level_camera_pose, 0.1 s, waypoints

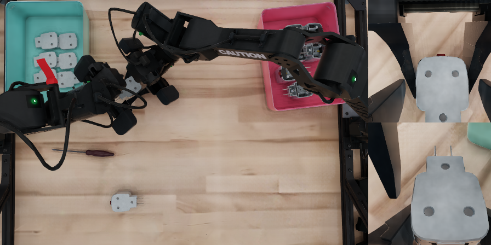R -114 675 115, -66 57 -49, -60 -1 80, 42. L -125 643 107, 52 77 37, 59 0 -81, 57. Camera 700, 2 100 4, 100 -2 0
R472669279434557451440499580042 L469661277552577537559500419057

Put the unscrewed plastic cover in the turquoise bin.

R472669279434557451440499580035 L470662277553577537558500418036
